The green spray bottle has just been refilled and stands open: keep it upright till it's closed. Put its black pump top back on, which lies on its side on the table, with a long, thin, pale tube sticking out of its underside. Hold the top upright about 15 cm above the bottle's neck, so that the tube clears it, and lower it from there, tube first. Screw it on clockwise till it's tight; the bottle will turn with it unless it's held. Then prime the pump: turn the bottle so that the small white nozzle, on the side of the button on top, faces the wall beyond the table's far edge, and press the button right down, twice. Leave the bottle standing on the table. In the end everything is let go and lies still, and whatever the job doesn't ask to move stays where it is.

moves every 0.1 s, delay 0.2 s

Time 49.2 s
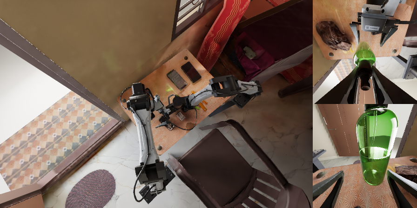C574 R498726285414509450450505586097 L490698288502600501559500419030

R512429525499506514500 L501499499499463499490
R499425520498506518500 L501499498499474499490
R489430514498506520500 L501499498499485499490
R500438517499505515500 L501499498499473499490
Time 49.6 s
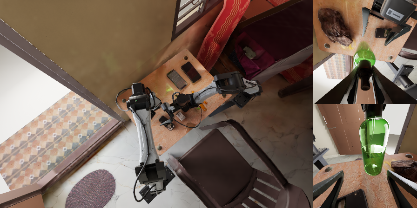C574 R504724289414512450450507586097 L490698289502600501579499438030

R510436522500505512500 L501499498499457499490
R515432525501504511500 L502499498498444498490
R505429522501505514500 L502499497499456498490
R503432520501505513500 L502499497498453498490
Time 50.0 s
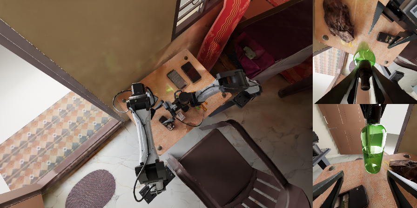C574 R509722291415515449450508586098 L489698289501600502592499461030

R499445516501505512500 L502499496498447498490
R498453514501505511500 L503499496498439498490
R492453513500505513500 L503500496498435498490
R491453513500506513500 L504500496498433497490
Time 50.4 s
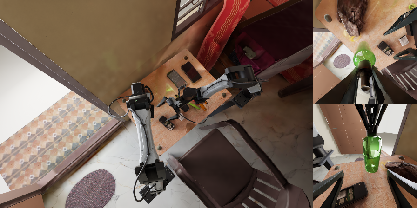C574 R512716293416515449449507586098 L489698289501600502600499506030

R491451513500506514500 L504500496498432497490
R491451513500506514500 L505500496498431497490
R490450513500506515500 L505500495498431496490
R490450513500506515500 L506499495498431496490
